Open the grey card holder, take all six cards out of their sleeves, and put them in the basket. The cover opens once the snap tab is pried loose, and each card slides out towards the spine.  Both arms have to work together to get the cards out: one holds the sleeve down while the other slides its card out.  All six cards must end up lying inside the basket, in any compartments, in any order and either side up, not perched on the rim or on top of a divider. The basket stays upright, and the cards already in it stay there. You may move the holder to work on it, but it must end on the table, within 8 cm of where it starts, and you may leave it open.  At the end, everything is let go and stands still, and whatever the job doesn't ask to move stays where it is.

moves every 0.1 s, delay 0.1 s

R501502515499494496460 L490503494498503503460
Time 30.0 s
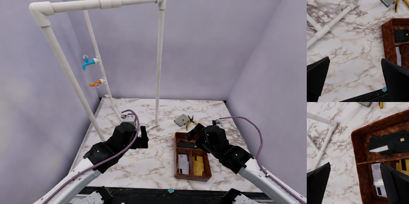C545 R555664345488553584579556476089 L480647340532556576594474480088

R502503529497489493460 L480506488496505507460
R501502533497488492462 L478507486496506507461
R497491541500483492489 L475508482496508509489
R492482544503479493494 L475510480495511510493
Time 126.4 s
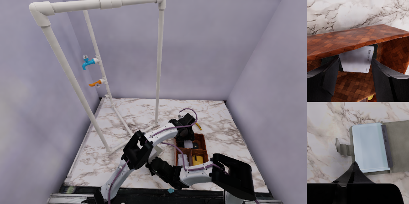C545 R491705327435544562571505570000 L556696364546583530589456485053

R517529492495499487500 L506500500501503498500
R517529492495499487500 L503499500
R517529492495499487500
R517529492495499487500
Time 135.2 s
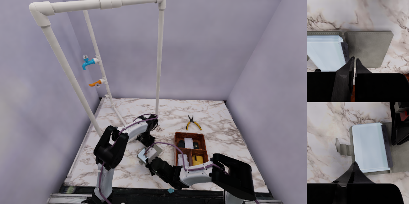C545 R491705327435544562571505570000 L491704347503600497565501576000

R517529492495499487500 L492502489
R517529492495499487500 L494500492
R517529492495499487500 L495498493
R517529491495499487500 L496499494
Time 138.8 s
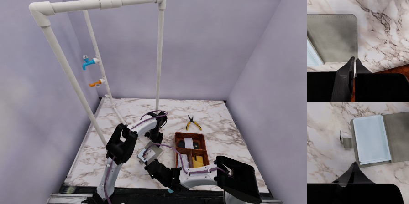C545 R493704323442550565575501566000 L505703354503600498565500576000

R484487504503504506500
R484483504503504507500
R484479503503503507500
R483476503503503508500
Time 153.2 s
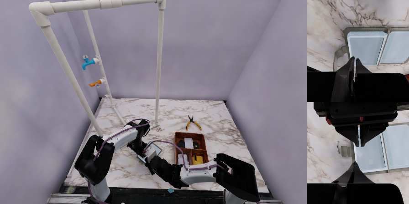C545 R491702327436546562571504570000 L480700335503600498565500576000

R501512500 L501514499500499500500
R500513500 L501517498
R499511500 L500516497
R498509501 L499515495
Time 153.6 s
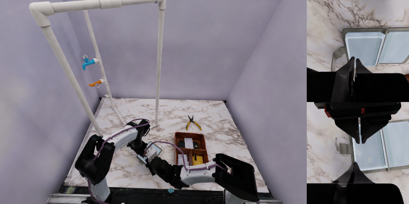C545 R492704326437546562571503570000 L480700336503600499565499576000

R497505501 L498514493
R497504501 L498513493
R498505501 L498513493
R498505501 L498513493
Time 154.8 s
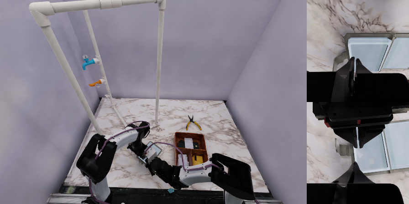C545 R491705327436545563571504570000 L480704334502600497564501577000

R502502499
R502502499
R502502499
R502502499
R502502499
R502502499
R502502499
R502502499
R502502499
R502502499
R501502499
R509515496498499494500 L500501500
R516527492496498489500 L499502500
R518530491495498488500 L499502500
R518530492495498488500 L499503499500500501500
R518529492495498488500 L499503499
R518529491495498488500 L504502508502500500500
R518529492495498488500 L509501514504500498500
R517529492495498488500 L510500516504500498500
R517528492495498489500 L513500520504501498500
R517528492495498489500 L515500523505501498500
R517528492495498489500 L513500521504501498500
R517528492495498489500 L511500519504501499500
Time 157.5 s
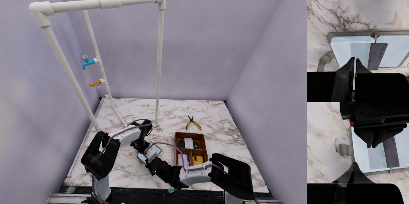C545 R491706327436544563571504570000 L484704339505600499565498576000

R517528492495498488500 L510500519504501500500
R517528492495498488500 L507500516504501500500
R517528492495498488500 L505500514503500500500
R517529492495498488500 L503501511
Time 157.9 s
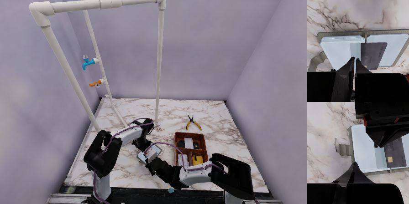C545 R491706327436544563571504570000 L487704341506600500565497576000

R517528492495498488500 L502500511
R517528492495498488500 L502500511
R517528492495498488500 L502500511
R517528492495498488500 L503500511
R517528492495498488500 L503500511
R517528492495498488500 L502500511
R517528492495498488500 L501495507500499502500
R517528492495498488500 L498490502498499503500
R517528492495498489500 L499483503498499503500
R517529492495498488500 L498476502499499502500
R517528492495498488500 L501479506499499502540
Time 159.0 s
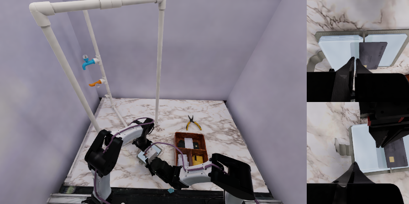C545 R491706327436544563571504570000 L487703341505600499565498576000

R517528492495498488500 L503484509499500502540
R517528492495498488500 L503489509498500503540
R517529492495498488500 L503494507497500504531
R517528492495498488500 L501496506496500505527
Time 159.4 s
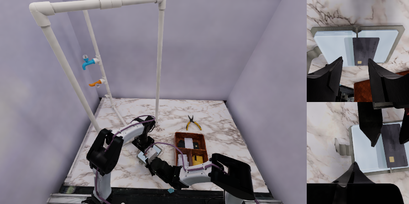C545 R491706327436544563571505570000 L489702343505600498564499577046

R517528492495498488500 L501495506496500505517
R517528492495498488500 L501495507496500505500
R517528492495498488500 L500494506496501505500
R517528492495498488500 L498492504497501504500
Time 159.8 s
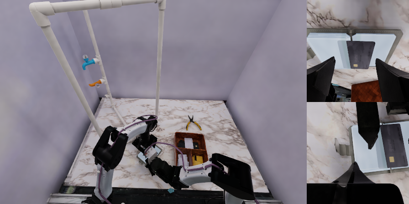C545 R491706327436544563571505570000 L491704345502600494564504577068

R517528492495498488500 L496490502499501504500
R517529492495498488500 L495489501500501503500
R517528492495498488500 L496489502
R517528492495498488500 L496489503
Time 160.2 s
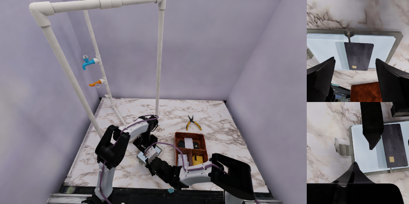C545 R491706327436544563571505570000 L491704345500600492564506576068

R517529492495498488500 L496489503
R517528492495498488500 L497492502
R517528492495498488500 L497496500
R517528492495498488500 L498498499
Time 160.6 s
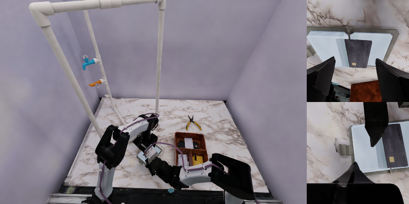C545 R491706327436544563571505570000 L491702346498600492564507576068

R517528492495498488500 L499498500
R517528492495498488500 L500498501
R517528492495498488500 L501498502
R517529492495498488500 L501498502
R517529492495498488500 L501498501
R517529492495498488500 L501498501
R517528492495498488500 L501498501
R517529492495498488500 L501498501
R517528492495498488500 L501499501
R517528492495498488500 L501499501
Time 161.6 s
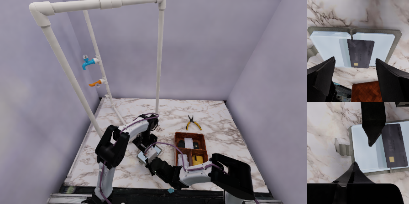C545 R491706327436544563571505570000 L490702345498600491564508576068

R517529492495498488500
R517528492495498488500
R517528492495498488500
R517528492495498488500
R517528492495498488500
R517529492495498488500
R517528492495498488500
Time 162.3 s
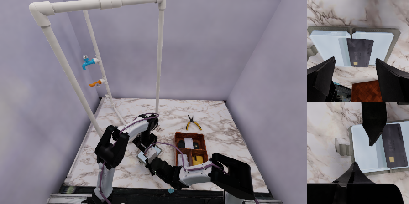C545 R491706327436544563571505570000 L490701346498600492565507576068

R517528492495498488500
R517528492495498488500
R517528492495498488500
R517528492495498488500 L500503499
R517528492495498488500 L500505499499499501500
R517529492495498488500 L500507499
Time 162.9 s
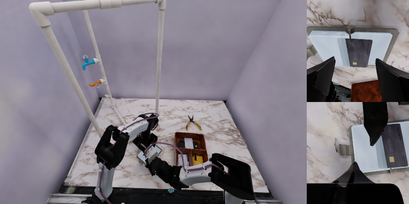C545 R491706327436544563571505570000 L490701346498600493565507576068

R517528492495498488500 L499509499498499501500
R517528492495498488500 L499511499497499501500
R517529492495498488500 L498513498497500502500
R517528492495498488500 L499512497497500502500
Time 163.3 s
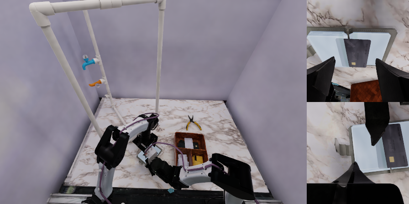C545 R491706327436544563571505570000 L491701346499600494565506576068

R517528492495498488500 L499512497496500502500
R517529492495498488500 L498512497496499502500
R517529492495498488500 L498512497496499502500
R517528492495498488500 L498512496496500502500
R517528492495498488500 L499511497497500502500
R517528492495498488500 L499507498
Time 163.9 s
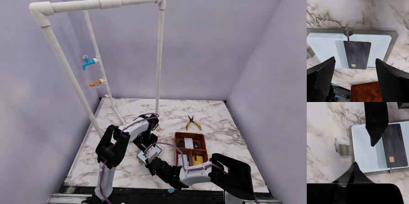C545 R491706327436544563571505570000 L491703346498600492565507576068

R517529492495498488500 L500503499
R517528492495498488500
R517528492495498488500
R517528492495498488500
R517528492495498488500
R517528492495498488500 L499501500
R517529492495498488500
R517528492495498488500
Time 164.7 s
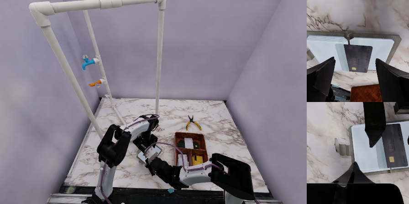C545 R491706327436544563571505570000 L490704346497600491564509576068

R517528492495498488500
R517528492495498488500 L499501498
R517528492495498488500 L499501498
R517528492495498488500 L499501498
R517528492495498488500 L499501498
R517528492495498488500
R517528492495498488500
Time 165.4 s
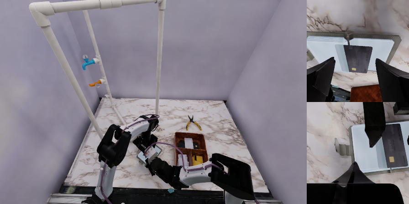C545 R491706327436544563571505570000 L490705346497600491564509576068

R517528492495498488500
R517528492495498488500
R517528492495498488500 L500498500
R517529492495498488500 L500498500
R517528492495498488500 L500498500
R517528492495498488500 L500498500
R517528492495498488500 L500498500
R517528492495498488500 L500498500
R517528492495498488500 L500498500
R517528492495498488500 L500498500
R517528492495498488500 L500498501
R517528492495498488500 L500498500
R517529492495498488500 L500498500
R517529492495498488500
R517528492495498488500 L500498500
R517528492495498488500
R517528492495498488500 L500498501
R517528492495498488500 L500498501
R517529492495498488500 L500498501
R517529492495498488500 L500498502
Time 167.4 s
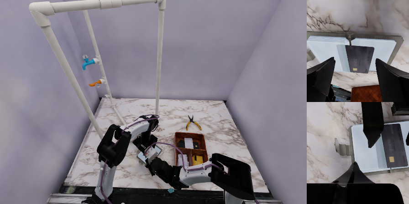C545 R491706327436544563571505570000 L490705345497599490564509576068

R517528492495498488500 L501498502
R517528492495498488500 L501498502
R517528492495498488500 L501499502
R517528492495498488500 L501499502
R517528492495498488500 L501499502
R517528492495498488500 L501499502
R517529492495498488500 L501499502
R517529492495498488500 L501499502
R517529492495498488500 L501499502
R517528492495498488500
R517528492495498488500
R517528492495498488500
R517528492495498488500
R517529492495498488500
R517529492495498488500
R517528492495498488500
R517528492495498488500
R517528492495498488500
R517529492495498488500
R517528492495498488500
R517528492495498488500
R517529492495498488500
R517528492495498488500
R517528492495498488500 L500501500
R517529492495498488500
R517528492495498488500
R517528492495498488500
R517529492495498488500
R517528492495498488500
R517528492495498488500
R517528492495498488500
R517528492495498488500
R517528492495498488500
R517528492495498488500
R517528492495498488500
R517528492495498488500
R517528492495498488500
R517528492495498488500
R517528492495498488500 L499501499499500500480
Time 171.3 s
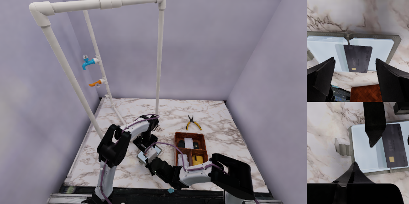C545 R491706327436544563571505570000 L490705346497600491564509576068

R517529492495498488500 L499501499499500500480
R517528492495498488500 L500501499499500500485
R517528492495498488500 L500501498499500500495
R517528492495498488500 L500501498499500500495
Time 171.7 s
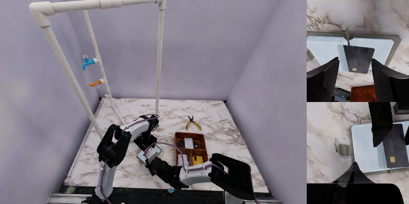C545 R491706327436544563571505570000 L490705346497600491564509576053

R517529492495498488500 L500501499499500500495
R517528492495498488500 L500501499499500500505
R517528492495498488500
R517528492495498488500
R517529492495498488500
R517528492495498488500
R517529492495498488500
R517528492495498488500
R517528492495498488500
R517529492495498488500
R517529492495498488500
R517528492495498488500
R517528492495498488500 L502499502501500500500
R517528492495498488500 L504499505501500499500
R517528492495498488500 L505498507502500499500
R517528492495498488500 L505497508
R517528492495498488500 L506498509503500498500
R517529492495498488500 L507498510502500498500
R517528492495498488500 L507499511
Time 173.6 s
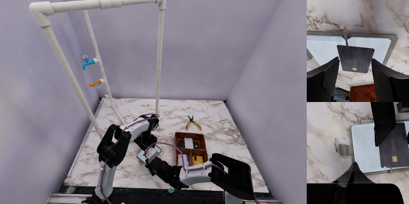C545 R491706327436544563571505570000 L491704347498600492565508576053

R517529492495498488500 L509499513503500498500
R517529492495498488500 L507500510
R517528492495498488500 L504502506
R517528492495498488500 L503502505
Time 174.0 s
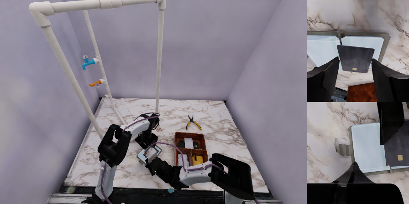C545 R491706327436544563571505570000 L492703349499600494565506576053

R517529492495498488500 L504502505
R517529492495498488500 L504502505
R517529492495498488500 L504502505
R517528492495498488500 L503502505
R517528492495498488500 L503500504
R517529492495498488500 L503500504
R517528492495498488500 L502499503
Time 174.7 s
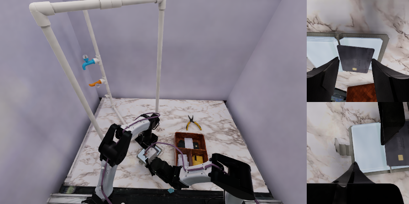C545 R491706327436544563571505570000 L492704349499600494565506576053

R517528492495498488500 L502500502
R517528492495498488500
R517528492495498488500
R517528492495498488500
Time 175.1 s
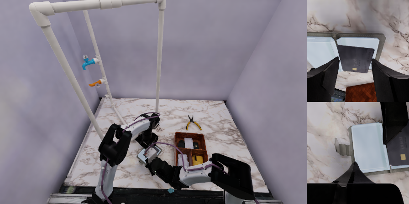C545 R491706327436544563571505570000 L493704350499600495565504576053

R517528492495498488500
R517528492495498488500 L499493499
R517528492495498488500 L499485500
R517528492495498488500 L491466505
R517529492495498488500 L483449508
R517528492495498488500 L487446507502504501500
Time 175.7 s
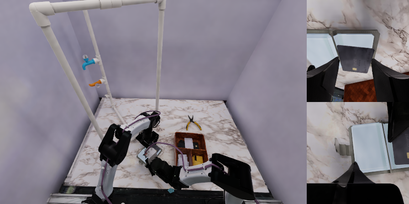C545 R491706327436544563571505570000 L494700352500600496565502576053

R517528492495498488500 L492449504504509502500
R517528492495498488500 L505460497507516503500
R517528492495498488500 L516465496510521504500
R517528492495498488500 L525469497514524504500
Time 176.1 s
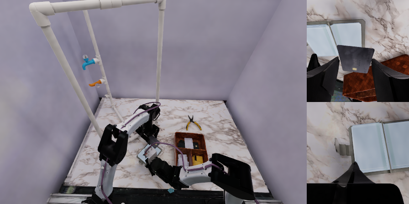C545 R491706327436544563571505570000 L495688357502600501569498572053

R517528492495498488500 L529470500516525504500
R517529492495498488500 L527474505517525504500
R517529492495498488500 L526475510518524504500
R517529492495498488500 L528481511518524504500
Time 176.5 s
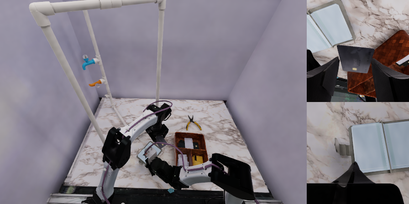C545 R491706327436544563571505570000 L507681356503599513584490553053

R517529492495498488500 L531488513519524504500
R517528492495498488500 L535494515519524504500
R517528492495498488500 L537497516519524504500
R517529492495498488500 L540495519520524503500
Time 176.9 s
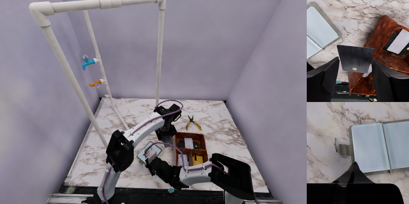C545 R491706327436544563571505570000 L518677357507596526594485530053

R517528492495498488500 L542493520521523503500
R517528492495498488500 L544493518519520502500
R517529492495498488500 L546495516517517502500
R517528492495498488500 L547497513515514501500
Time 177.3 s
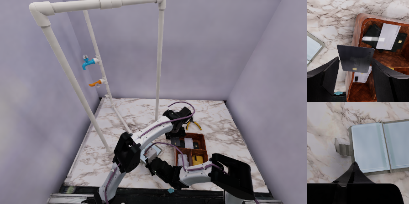C545 R491706327436544563571505570000 L532677359514592537598482507053

R517528492495498488500 L543506512513511502500
R517528492495498488500 L539513511511508502500
R517529492495498488500 L528513512509505501500
R517528492495498488500 L519517512508503501500
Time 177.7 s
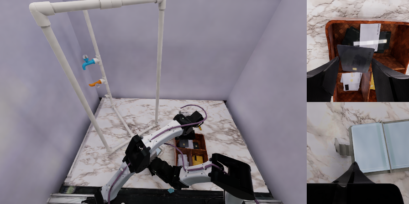C545 R491706327436544563571505570000 L547681359518589542598483494053

R517528492495498488500 L512516512507501500500
R517529492495498488500 L511514513507500500500
R517528492495498488500 L509518511506500500500
R517528492495498488500 L505518508504500502500
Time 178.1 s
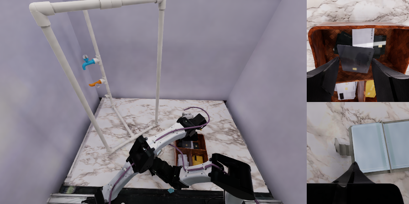C545 R491706327436544563571505570000 L552685360520588544598482492053

R517529492495498488500 L503517507504500502500
R517528492495498488500 L501514507504500501500
R517528492495498488500 L500513507504500501500
R517529492495498488500 L499514506504500502500
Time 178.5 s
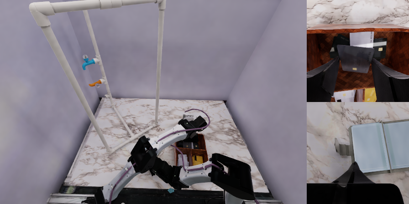C545 R491706327436544563571505570000 L553690360520588544598482491053

R517529492495498488500 L499512506504500501500
R517528492495498488500 L500512506504500501500
R517528492495498488500 L499513505504500502500
R517528492495498488500 L499507505504500501500
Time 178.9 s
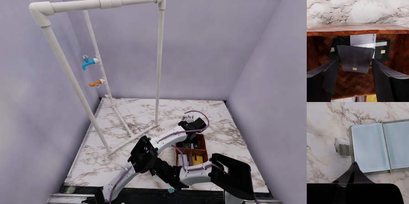C545 R491706327436544563571505570000 L553693361520588544598482491053

R517528492495498488500 L499506505504500501500
R517528492495498488500 L498506505503500502500
R517528492495498488500 L497504505503500502500
R517528492495498488500 L497503505503500502500
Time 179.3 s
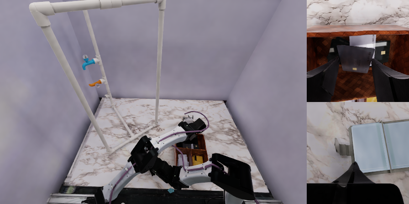C545 R491706327436544563571505570000 L554694361520587544598482491053

R517528492495498488500 L497503505503500502500
R517528492495498488500 L497503504503500502500
R517528492495498488500 L497503503
R517528492495498488500 L498502502
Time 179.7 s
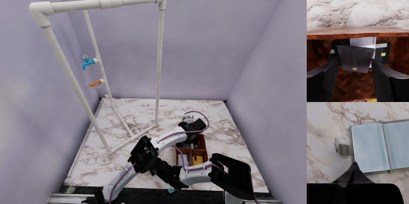C545 R491706327436544563571505570000 L553694361520587546598483491053

R517529492495498488500
R517529492495498488500
R517529492495498488500
R517528492495498488500
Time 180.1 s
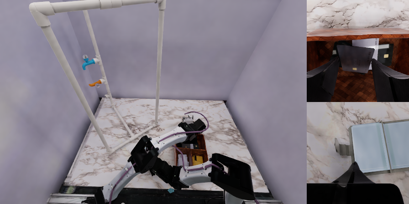C545 R491706327436544563571505570000 L553695362518586547598484490053

R517528492495498488500
R517529492495498488500
R517529492495498488500
R517529492495498488500
R517528492495498488500
R517528492495498488500
R517528492495498488500
R517528492495498488500
R517529492495498488500
R517528492495498488500
R517528492495498488500
R517528492495498488500
R517528492495498488500
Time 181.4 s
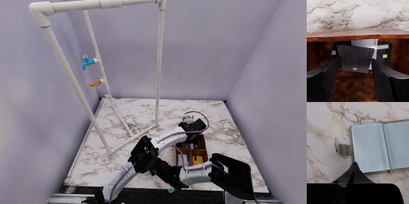C545 R491706327436544563571505570000 L553694362519586547598484490053

R517529492495498488500
R517529492495498488500 L499501499500500500514
R517529492495498488500 L499501499500500500509
R517528492495498488500 L499501499500500500507
R517528492495498488500
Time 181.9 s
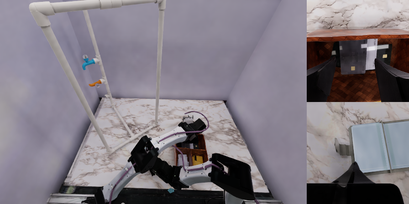C545 R491706327436544563571505570000 L553694362519586547598484490063

R517528492495498488500
R517528492495498488500
R517528492495498488500
R517528492495498488500
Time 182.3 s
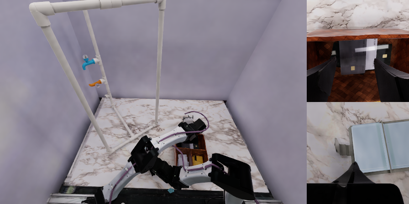C545 R491706327436544563571505570000 L553694362519586547598484490062

R517529492495498488500
R517528492495498488500 L497483498
R517529492495498488500 L495467496
R517528492495498488500 L495464496
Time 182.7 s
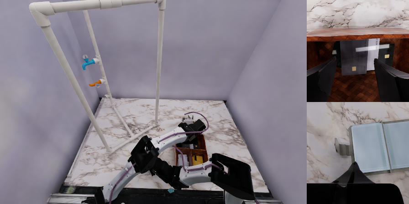C545 R491706327436544563571505570000 L553696362518587547598485490062

R517528492495498488500 L487451496500499498460
R517528492495498488500 L482441497500497497460
R517528492495498488500 L482444497500497497460
R517528492495498488500 L472448500499495496476
